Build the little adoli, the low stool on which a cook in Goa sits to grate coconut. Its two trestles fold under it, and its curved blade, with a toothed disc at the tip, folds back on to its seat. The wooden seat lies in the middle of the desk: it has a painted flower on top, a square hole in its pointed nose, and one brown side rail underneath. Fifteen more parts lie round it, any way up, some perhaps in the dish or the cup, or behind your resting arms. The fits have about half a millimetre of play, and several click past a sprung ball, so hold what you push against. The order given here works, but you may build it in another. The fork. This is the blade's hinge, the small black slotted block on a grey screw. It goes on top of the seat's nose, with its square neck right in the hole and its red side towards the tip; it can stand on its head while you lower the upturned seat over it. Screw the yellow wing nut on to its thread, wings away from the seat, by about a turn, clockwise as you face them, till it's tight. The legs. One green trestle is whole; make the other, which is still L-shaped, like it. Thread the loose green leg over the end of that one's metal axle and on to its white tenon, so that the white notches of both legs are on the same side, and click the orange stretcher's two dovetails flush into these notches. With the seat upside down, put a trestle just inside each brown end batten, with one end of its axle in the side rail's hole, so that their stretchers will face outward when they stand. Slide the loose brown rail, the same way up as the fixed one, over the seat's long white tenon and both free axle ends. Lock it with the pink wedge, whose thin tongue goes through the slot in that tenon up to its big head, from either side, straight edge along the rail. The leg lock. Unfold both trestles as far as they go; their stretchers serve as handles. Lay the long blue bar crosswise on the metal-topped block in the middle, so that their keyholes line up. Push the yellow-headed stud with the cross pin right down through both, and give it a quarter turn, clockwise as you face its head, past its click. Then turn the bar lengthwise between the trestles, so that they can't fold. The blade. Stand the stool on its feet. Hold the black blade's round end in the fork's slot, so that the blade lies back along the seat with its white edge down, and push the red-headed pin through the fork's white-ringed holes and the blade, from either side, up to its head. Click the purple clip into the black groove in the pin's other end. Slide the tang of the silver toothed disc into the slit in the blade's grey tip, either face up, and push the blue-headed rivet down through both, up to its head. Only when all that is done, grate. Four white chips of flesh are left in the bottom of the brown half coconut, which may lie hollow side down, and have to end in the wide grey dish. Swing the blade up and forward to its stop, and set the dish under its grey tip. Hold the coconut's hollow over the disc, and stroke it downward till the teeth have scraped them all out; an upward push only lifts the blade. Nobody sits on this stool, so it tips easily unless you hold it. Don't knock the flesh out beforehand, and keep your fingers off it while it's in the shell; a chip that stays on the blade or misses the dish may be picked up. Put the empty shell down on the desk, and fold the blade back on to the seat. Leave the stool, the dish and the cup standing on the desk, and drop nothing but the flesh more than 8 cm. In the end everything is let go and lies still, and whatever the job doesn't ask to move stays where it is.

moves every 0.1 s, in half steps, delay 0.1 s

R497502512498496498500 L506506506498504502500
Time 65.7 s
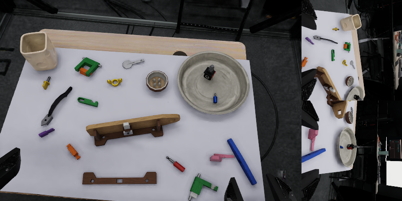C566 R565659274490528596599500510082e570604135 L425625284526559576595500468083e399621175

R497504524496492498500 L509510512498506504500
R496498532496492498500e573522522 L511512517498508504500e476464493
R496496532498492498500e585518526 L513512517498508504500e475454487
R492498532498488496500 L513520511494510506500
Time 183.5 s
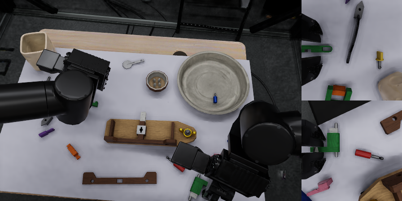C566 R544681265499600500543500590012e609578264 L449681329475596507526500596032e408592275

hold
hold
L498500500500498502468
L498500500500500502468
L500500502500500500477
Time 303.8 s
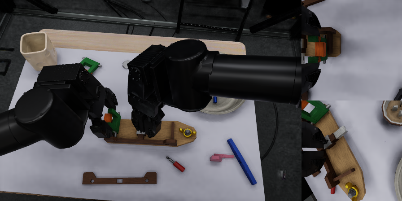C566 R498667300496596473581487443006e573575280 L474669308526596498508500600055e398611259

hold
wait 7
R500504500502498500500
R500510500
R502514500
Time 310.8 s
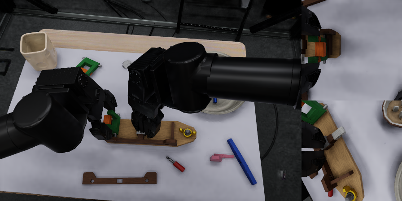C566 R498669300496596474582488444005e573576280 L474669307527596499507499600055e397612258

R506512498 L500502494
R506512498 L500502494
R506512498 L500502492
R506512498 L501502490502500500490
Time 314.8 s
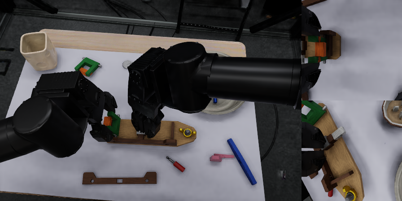C566 R498669300496596474582488444005e573576280 L474669305526597501506497600055e397612257

R506512498
R506512498
R506512498
R506512498
R506512498
R506512498
R506512498 L502500496
R506512498 L500500492
R506512498 L500500492
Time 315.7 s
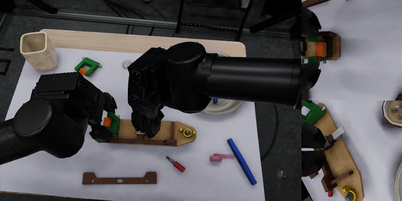C566 R498669300496596474582488444005e573576280 L474669305526596501507497600055e397613256

R506512498 L501500490
R506512498 L501500488
R506512498 L501500490
R506512498 L500500500
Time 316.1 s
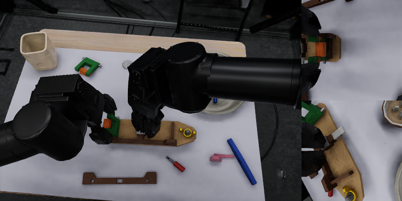C566 R498669300496596474582488444005e573576280 L474669304526596501506497600055e397613256

R506512498 L500500500
R506512498
R506512498
R506512498
R506512498 L500500500500500500516
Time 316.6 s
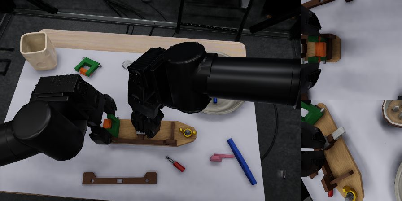C566 R498669300496596474582488444005e573576280 L474669304526596501507497600055e397613256

R506512498 L500500500500500500516
R506512498 L500500500500500500514
R506512498 L500500500502500500507
R506512498
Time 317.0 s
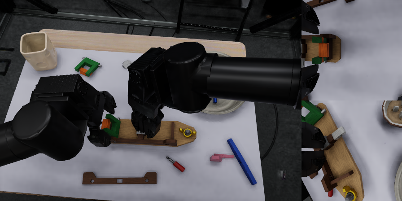C566 R498669300496596474582488444005e573576280 L474669304526596501507497600068e397613256

R506512498
R506512498 L496500502
R506512498 L496500502
R506512498 L496500502
R506512498
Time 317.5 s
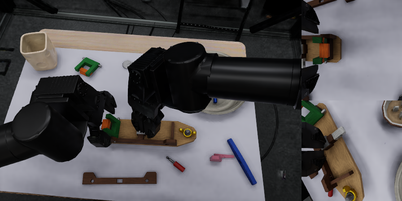C566 R498669300496596474582488444005e573576280 L474669303527596501507497600069e396613256

R506512498
R506512498
R506512498
R506512498
R506512498
R506512498
R506512498 L490474505500506502500
R506512498 L479448511502512502500
R506512498 L479460525506518502500
R506512498 L485488527508522502500
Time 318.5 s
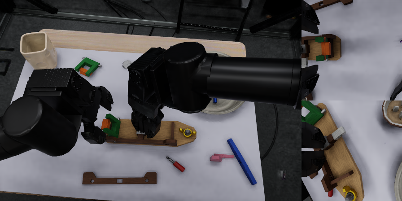C566 R498669300496596474582488444005e573576280 L471663305525597501513496599069e395610256

R506512498 L489504523506522504500
R506512498 L489504523506522504500
R506512498 L489506523506524504500
R506512498 L487508523506524504500
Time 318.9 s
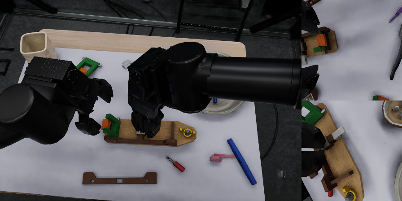C566 R498669300496596474582488444005e573576280 L469663311523597502531491595069e393607255

R506512498 L487508523506524504511
R506512498 L487506525506524504511
R506512498 L487506525506524504509
R506512498 L487506525506524506500
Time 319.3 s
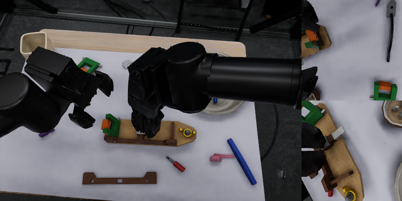C566 R498669300496596474582488444005e573576280 L466664316521598502546488588078e392606255

R506512498 L487508525506524506500
R506512498 L491506526506524504500
R506512498 L493506526506524504500e501484512
R506512498 L491506526506526504500e503484514
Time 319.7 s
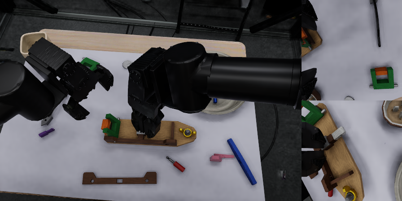C566 R498669300496596474582488444005e573576280 L463666322517598504562486577080e392604257

R506512498 L489506523506526504500
R506512498 L491506526506524504500
R506512498 L493506524506524504500
R506512498 L493506526506524504500
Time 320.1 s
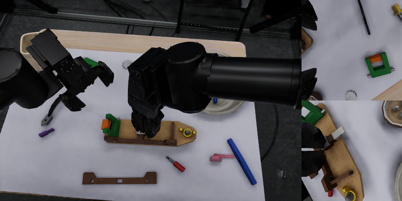C566 R498669300496596474582488444005e573576280 L461666326515599505574485566080e393602259

R506512498 L491508526506524504500
R506512498 L491506526506526504500
R506512498 L491506524506526504500
R506512498 L493506526506524504500
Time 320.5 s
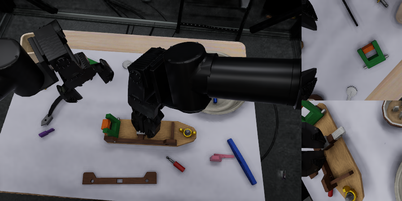C566 R498669300496596474582488444005e573576280 L459668332513599507585485551080e396601262

R506512498 L493506526506524504500e515480523
R506512498 L493506526506524504500e515478523
R506512498 L489504525506526504500
R506512498 L491506526506526504500
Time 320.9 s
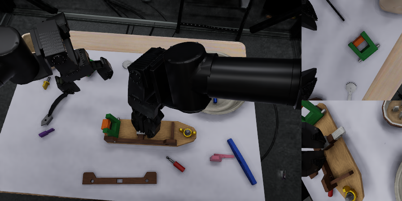C566 R498669300496596474582488444005e573576280 L457669337512599509593486535080e398598266

R506512498 L489506525506524504500
R506512498 L491506526506524504500
R506512498 L491506526506526506500
R506512498 L493504526506524506500
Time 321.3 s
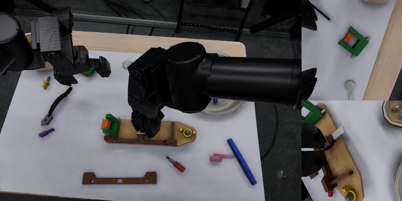C566 R498669300496596474582488444005e573576280 L454670342511599511598487517080e403597270

R506512498 L493504526506524504500
R506512498 L491504526506526504500
R506512498 L489504525506524504500
R506512498 L491504526506522504500
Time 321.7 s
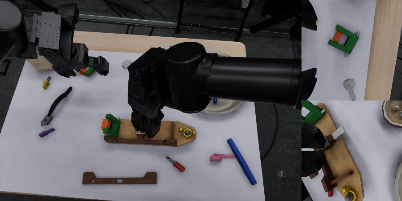C566 R498669300496596474582488444005e573576280 L452672347510598514599490499080e408595275

R506512498 L491504524506522504500
R506512498 L495502522506520504500
R506512498 L495500518506516504500
R506512498 L497500516504516504500
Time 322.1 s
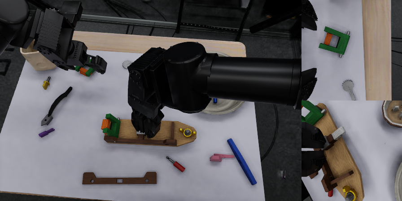C566 R498669300496596474582488444005e573576280 L450673353510598517598493483080e413592278

R506512498 L495502514502516504500
R506512498 L495502514504514504500
R506512498 L495502512504512504500
R506512498 L498502508502512502500
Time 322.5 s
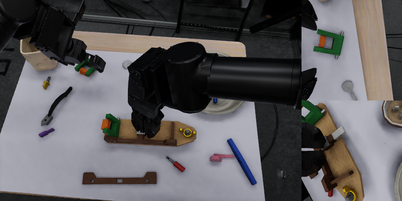C566 R498669300496596474582488444005e573576280 L448673356510598519596495473080e415589280

R506512498 L498500508502510502500e506478506
R506512498 L496500506502508502500e504478504
R506512498 L494500506502508504500
R506512498 L492502508502506504500
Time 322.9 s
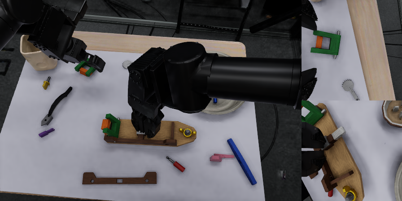C566 R498669300496596474582489444005e573576280 L448673357510598519594496468080e416587281

R506512498 L498502508502506502500
R506512498 L500502508502508502500
R506512498 L500502508502508502500
R506512498 L502500506502508502500
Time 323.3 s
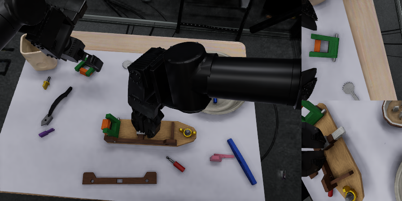C566 R498669300496596474582489444005e573576280 L447674358510597520593497464080e416586281

R506512498 L500500506502508502500
R506512498 L500500508502508502500
R506512498 L500502508502508502500
R506512498 L500502506502508502500e504484504
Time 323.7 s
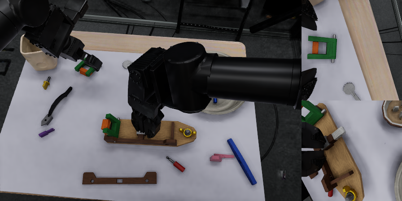C566 R498669300496596474582489444005e573576280 L446674360511597520591498459080e417585281

R506512498 L500502506502506502500e504484502
R506512498 L498500504
R506512498
R506512498
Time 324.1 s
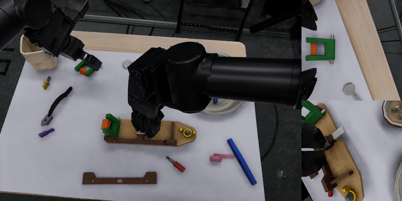C566 R498669300496596474582489444005e573576280 L446674361511597521590499457080e418583282

R506512498
R506512498
R506512498
R506512498
R506512498
R506512498 L502506502500502502491
R506512498 L502512502500502502491
R506512498 L502516502500502500492
R506512498 L498518500
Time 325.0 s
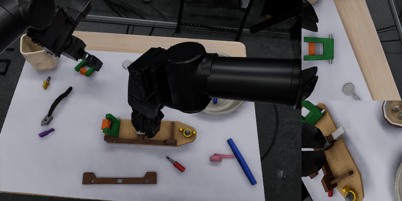C566 R498669300496596474582489444005e573576280 L447675361510597521589500455074e419583282

R506512498 L498516500
R506512498 L502514500
R506512498 L502512500498500502500
R506512498 L500510500
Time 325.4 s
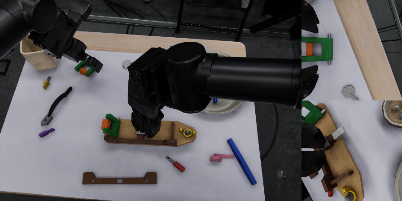C566 R498669300496596474582489444005e573576280 L447678362510597521589500455071e420585283

R506512498 L500510500
R506512498 L498510498
R506512498 L500512498
R506512498 L502510500
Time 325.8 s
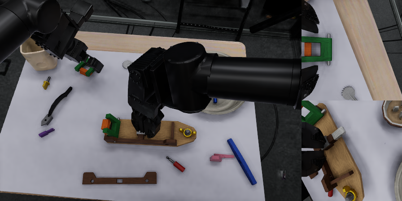C566 R498669300496596474582489444005e573576280 L447680362510597521589501455071e421585283

R506512498 L500510500
R506512498 L500510500
R506512498 L500512500
R506512498 L502510500
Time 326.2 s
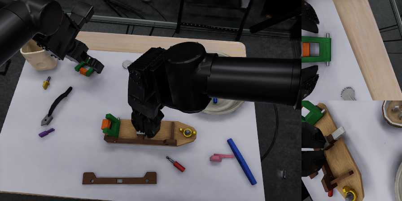C566 R498669300496596474582489444005e573576280 L447681363510597521589501455071e422586283

R506512498 L500510500
R506512498 L500508500
R506512498 L500506498
R506512498 L500504498
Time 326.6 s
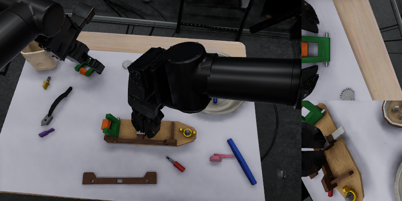C566 R498669300496596474582489444005e573576280 L447682363510597520589501455071e423587284

R506512498
R506512498
R506512498
R506512498
R506512498
R506512498
R506512498
R506512498 L500500500500500500460
R506512498 L500500500500500500460
R506512498 L500500500500500500460
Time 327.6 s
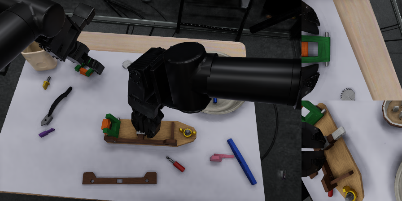C566 R498669300496596474582489444005e573576280 L447683363510597520589501455061e423587284

R506512498 L500500500500500500460
R506512498 L500500500500500500460
R506512498 L500500500500500500460
R506512498
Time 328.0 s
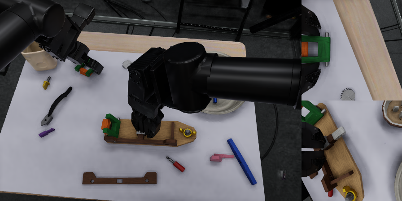C566 R498669300496596474582489444005e573576280 L447683363510597520589501455055e423587284

R506512498
R506512498
R506512498
R506512498
R506512498
R506512498
R506512498
R506506498
R506500498
R506494498
R506488498
R502486500
R500490500
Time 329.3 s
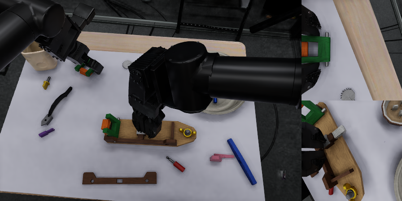C566 R499668300496596474582488444005e573575280 L447683363510597520589501455055e423587284

R499464474
R499436448
R493420438
R495424434
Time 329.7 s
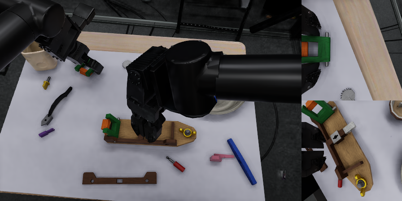C566 R498657291496596473581487443005e576568279 L447683363510597520589501455055e423587284

R495426434
R495424436
R496454462
R499484490
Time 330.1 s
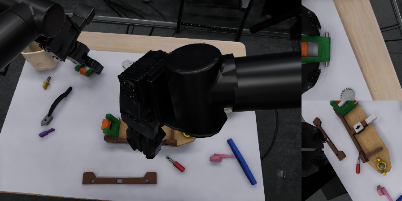C566 R497645280496596473581488443005e579561277 L447683363510597520589501455055e423587284

hold
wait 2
L504478496504510500490
L510454493506520500490
L514458495510528501490
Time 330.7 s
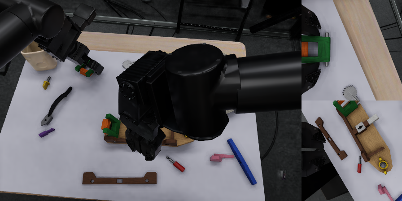C566 R497644280496596474582488443005e579560277 L448681362511597521587501451055e420586283

L516476491510536501490
L517490485510538501490
L517488487512538503490
L519488487512538501490
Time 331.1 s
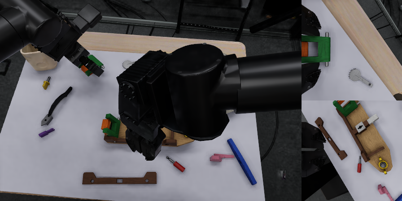C566 R497644280496596474582488443005e579560277 L452676359517595525569507428055e412581279

L519488487510538501490
L515488487510538502490
L519488489512538501490e471502481
L519488487512538501490e471506479
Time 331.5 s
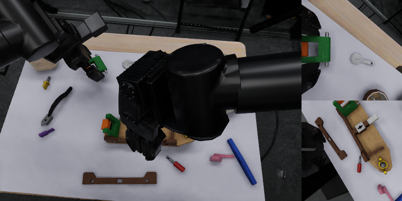C566 R497644280496596474582488443005e579560277 L456674357523594526550512414055e406580276

L519490487512536501490
L521488487512538501490
L517488487512538501490
L517488487512536503490
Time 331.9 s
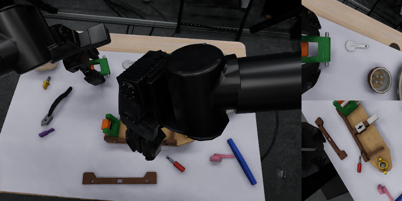C566 R497644280496596474582488443005e579560277 L461671354531591527524520405055e401580272

L517490487514536503490
L519490487516536503490
L517490487516536505490
L519488487514536505490
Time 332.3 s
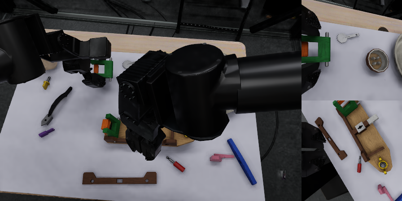C566 R497644280496596474582488443005e579560277 L465670352536589527497530405055e398579269

L519488487516536503490e487510487
L517490489516534503490e487512487
L519490487514534503490
L523486489514536503490
